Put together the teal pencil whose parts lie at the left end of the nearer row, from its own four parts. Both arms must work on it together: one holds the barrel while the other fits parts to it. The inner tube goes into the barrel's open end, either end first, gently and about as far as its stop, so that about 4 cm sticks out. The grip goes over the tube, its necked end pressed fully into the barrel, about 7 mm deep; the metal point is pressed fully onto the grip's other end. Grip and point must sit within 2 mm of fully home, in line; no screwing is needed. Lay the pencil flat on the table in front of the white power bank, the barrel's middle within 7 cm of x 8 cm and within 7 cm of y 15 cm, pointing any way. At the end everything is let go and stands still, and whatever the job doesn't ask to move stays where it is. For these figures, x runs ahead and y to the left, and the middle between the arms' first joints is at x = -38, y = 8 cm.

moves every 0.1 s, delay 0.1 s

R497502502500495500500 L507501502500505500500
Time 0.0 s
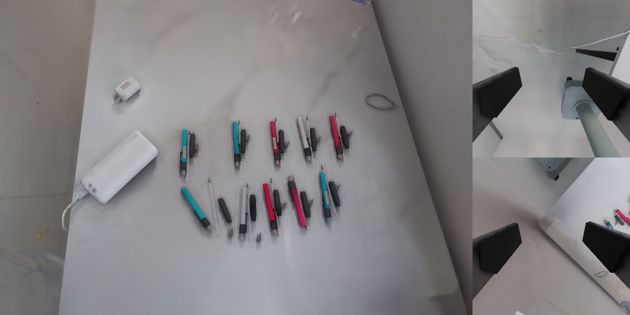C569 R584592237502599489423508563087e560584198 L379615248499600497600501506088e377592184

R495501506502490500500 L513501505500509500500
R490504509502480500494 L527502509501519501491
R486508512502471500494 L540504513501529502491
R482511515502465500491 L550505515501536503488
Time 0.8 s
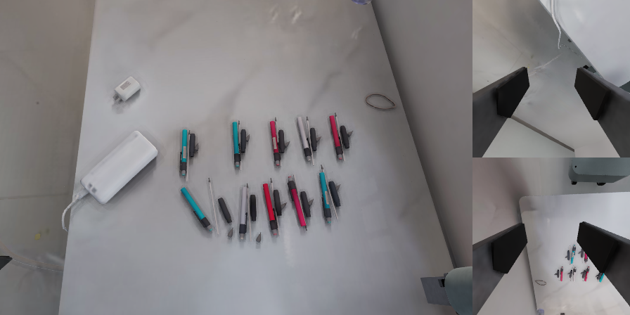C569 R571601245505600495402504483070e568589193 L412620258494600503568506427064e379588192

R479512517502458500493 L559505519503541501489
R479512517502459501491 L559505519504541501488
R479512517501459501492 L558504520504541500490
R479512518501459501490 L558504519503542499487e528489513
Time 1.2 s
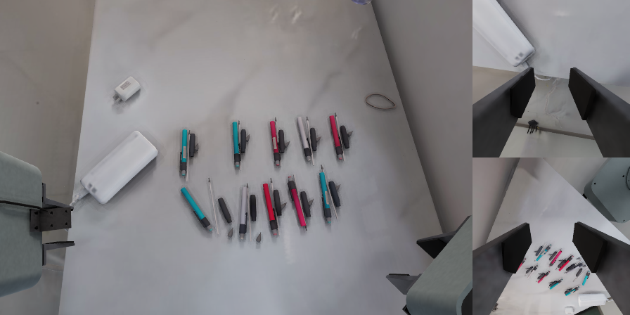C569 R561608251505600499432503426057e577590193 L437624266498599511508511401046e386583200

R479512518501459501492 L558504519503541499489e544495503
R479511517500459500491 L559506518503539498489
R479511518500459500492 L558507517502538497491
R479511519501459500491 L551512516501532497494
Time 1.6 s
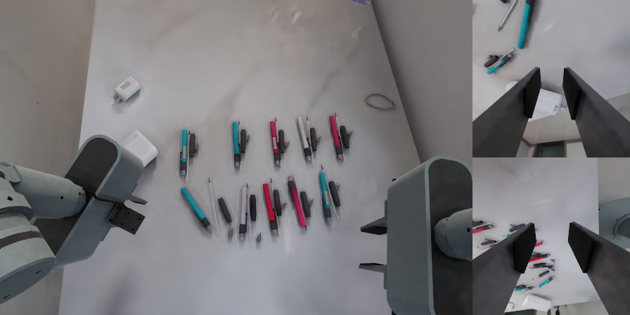C569 R551615258502600500491501400044e586588198 L462628274508599513446515417030e401579203

R479511518501459500492 L546517513501526497500
R479511518500458500491 L532517509501517498500
R479511518500458500493 L522516506500510498500
R479510518500459500490 L512510504500505499500
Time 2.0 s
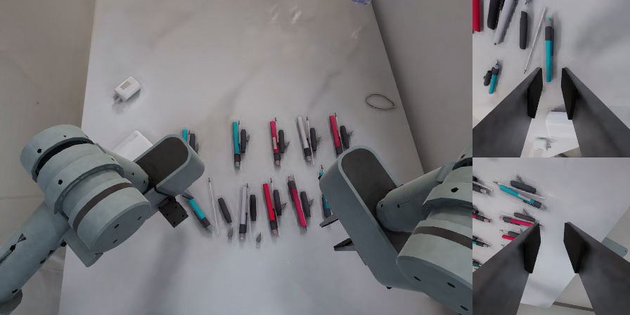C569 R541622264500600500553500415031e592581205 L479635280515598511421519442026e418576201

R479510518500459500492 L505505501
R481509517501464500493 L501501502
R483507516501469499494 L501498501
R488503512501478499500 L501498501
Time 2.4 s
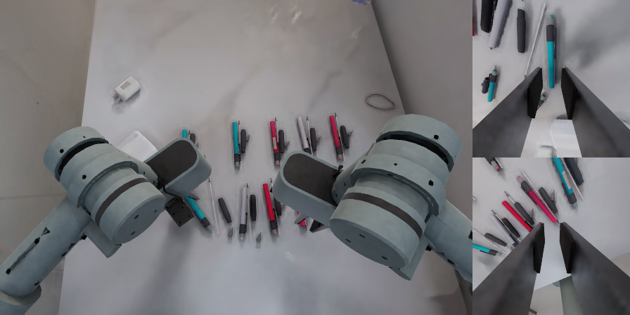C569 R532628270500600498591499459019e593574213 L480638280516598510419519444025e421576200

R493500508501487500500 L501498502
R495499505501493500500 L501498502
R498497504 L501498501
R499496504
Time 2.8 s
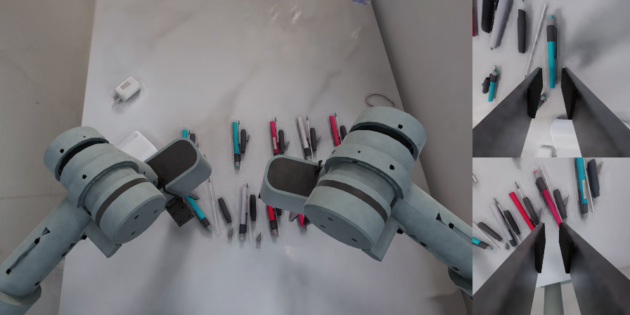C569 R530630272501600498597499476018e592571216 L480638280516598510419519444025e421576200

R499496504
R498496503
R499497502
R500498501
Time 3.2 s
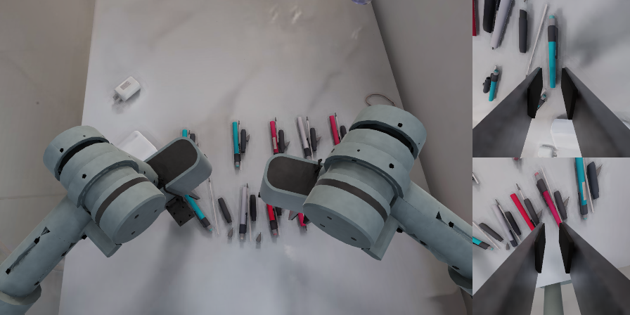C569 R530630272501600498597499476018e592571216 L481638280516598510419519444025e421576200

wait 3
L500501501
L500503501
L501505500500499500500
L501507500500498500500
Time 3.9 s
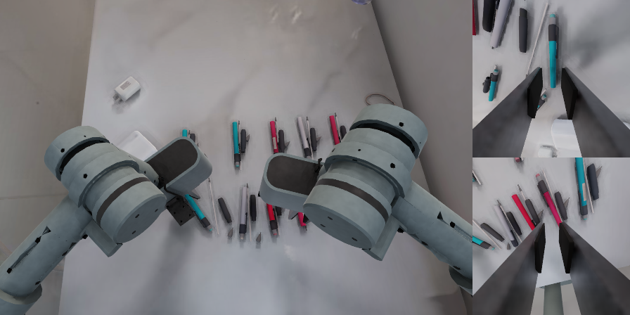C569 R530629272501600499597499476018e592571216 L481638281516598511420519443025e421576200

L501509500
L500510500
L500506500
L499503499e495500503
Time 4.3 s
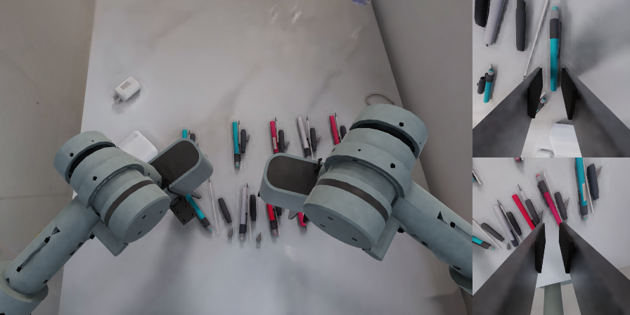C569 R530629272501600499597499476018e592571216 L481641281516598511421520442025e421576200

Le495500503
hold
hold
hold
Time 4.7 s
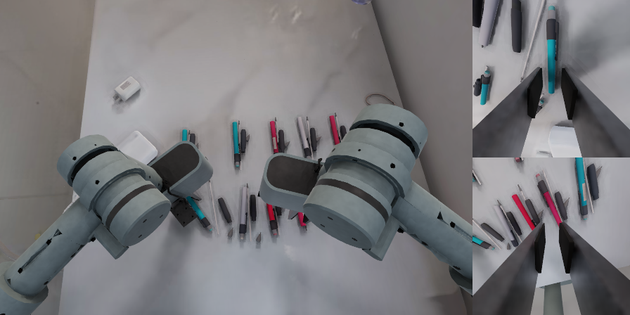C569 R530629272501600499597499476018e592571216 L481642281516598511421519442025e420576200

L500501500
L500502500
hold
L500502500
L500503500
hold
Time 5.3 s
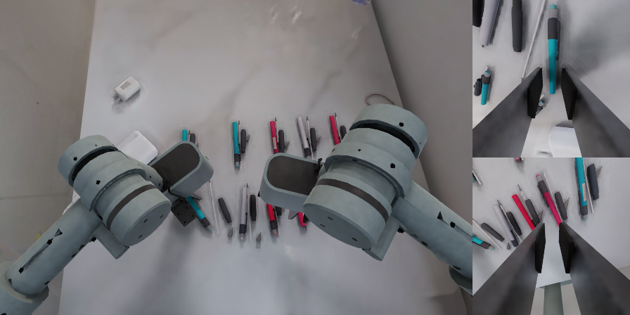C569 R530629272501600499597499476018e592571216 L481642281516598511421520442025e420576200

L500502500
L500502500
hold
hold
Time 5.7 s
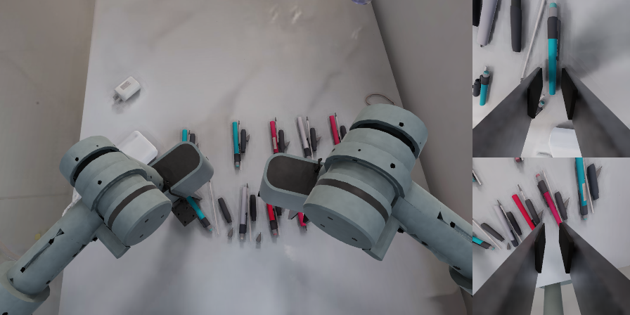C569 R530629272501600499597499476018e592571216 L481643281516598511421520442025e420576200

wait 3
L500501500500500500488
L500501500500500500488
L500501500500500500494
hold
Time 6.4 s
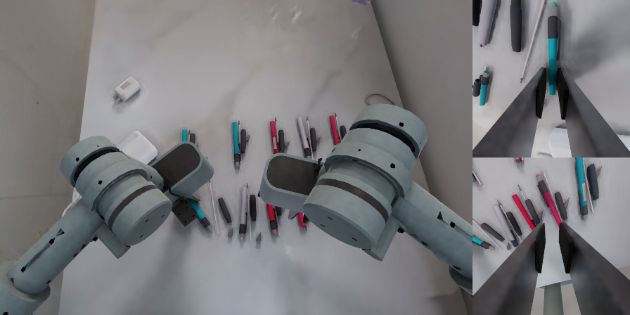C569 R530629272501600499597499476018e592571216 L481643281516598511421520442014e420576200

L500501500500500500487
L500501500500500500487
L500500500500500500491
L500500500500500500491
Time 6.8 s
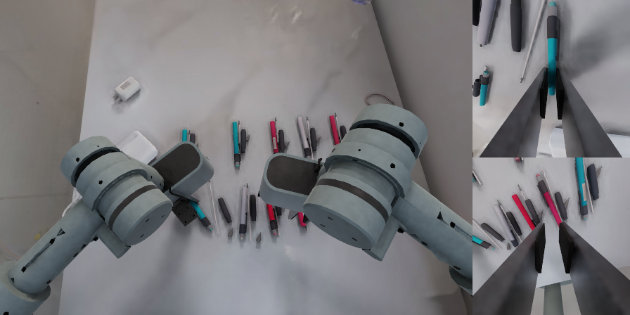C569 R530629272501600499597499476018e592571216 L481643281516598511421520442009e420576201

L500501500500500500491
hold
hold
hold
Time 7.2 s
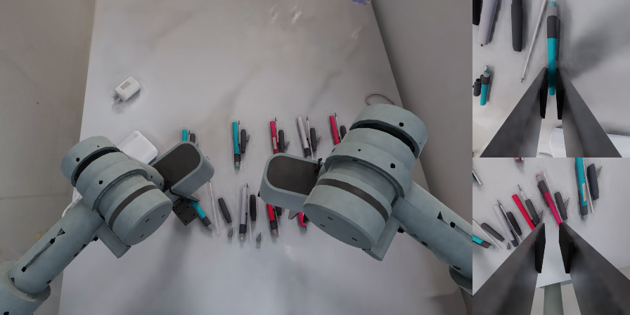C569 R530629272501600499597499476018e592571216 L481643281517598512421520442009e420576201

hold
hold
hold
hold
